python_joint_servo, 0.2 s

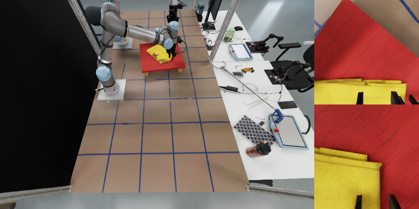R joints 106 -64 90 -116 -91 -30, 580 -73 127, 0 0 -100, 72 -70 0, 34. L joints -93 -105 -81 -84 74 -48, 593 142 305, 0 -26 -97, 71 -68 18, 35. Camera 468 -1109 985, -3 50 -87, 100 0 -3
right.servo_j([1.852, -1.116, 1.565, -2.017, -1.593, -0.517])
right.gripper.move(0.034)
left.servo_j([-1.618, -1.825, -1.412, -1.467, 1.297, -0.837])
left.gripper.move(0.035)

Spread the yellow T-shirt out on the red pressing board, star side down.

right.servo_j([1.851, -1.122, 1.566, -2.020, -1.590, -0.518])
right.gripper.move(0.000)
left.gripper.move(0.034)
